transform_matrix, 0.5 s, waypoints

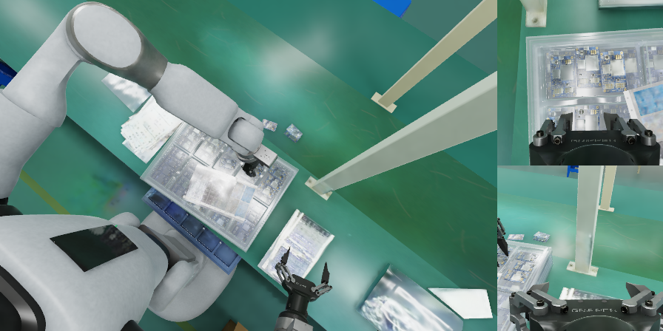R 304 -347 239, 79 20 -58, 28 -96 4, 102. L 430 -80 82, 0 -21 -98, -100 -4 0, 43. Camera 270 -165 1009, 16 13 -98, 63 -78 0
right matrix: 0.549 0.275 0.789 0.304 0.189 -0.961 0.204 -0.347 0.814 0.037 -0.580 0.239; gripper: 0.102
left matrix: 0.036 -0.999 0.004 0.430 -0.976 -0.036 -0.214 -0.080 0.214 0.004 -0.977 0.082; gripper: 0.043

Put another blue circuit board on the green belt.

left matrix: 0.034 -0.999 0.007 0.429 -0.976 -0.035 -0.214 -0.079 0.214 0.000 -0.977 0.089; gripper: 0.025
